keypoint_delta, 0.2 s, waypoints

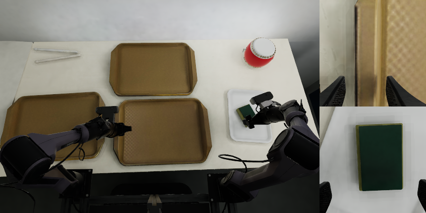R 443 859 283, -9 97 22, 93 1 36, 96. L -172 894 235, 7 97 24, 100 -8 4, 47. Camera 942, 2 93 36, 100 -2 0

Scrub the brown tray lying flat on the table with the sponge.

R510495505498500496505499502 L500499500496500503505499503
